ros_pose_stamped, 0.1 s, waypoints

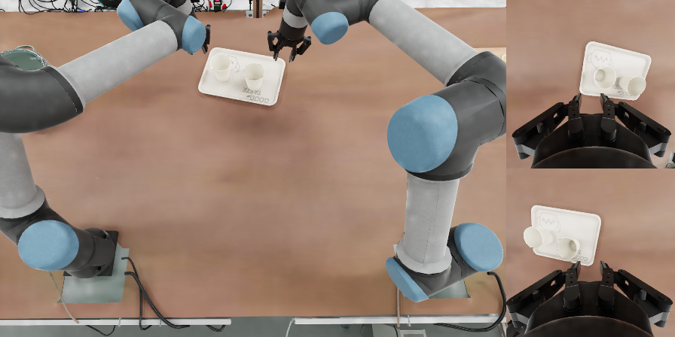R 607 -77 193, 0 14 -99, -4 -99 -14, 40. L 643 209 189, 0 -14 -99, -4 -99 14, 40. Camera -86 10 998, 35 1 -94, 0 -100 -1
right_pose: {position: {x: 0.6067, y: -0.0772, z: 0.1933}, orientation: {x: -0.997, y: 0.021, z: 0.001, w: 0.068}}
right_gripper: {position: 0.0403}
left_pose: {position: {x: 0.6432, y: 0.2088, z: 0.1890}, orientation: {x: 0.998, y: -0.019, z: 0.000, w: 0.068}}
left_gripper: {position: 0.0399}

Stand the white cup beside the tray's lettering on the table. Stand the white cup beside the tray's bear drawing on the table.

right_pose: {position: {x: 0.6313, y: -0.0282, z: 0.1353}, orientation: {x: -0.997, y: -0.007, z: 0.002, w: 0.071}}
left_pose: {position: {x: 0.6674, y: 0.1785, z: 0.1358}, orientation: {x: 0.997, y: 0.006, z: 0.000, w: 0.072}}
left_gripper: {position: 0.0395}
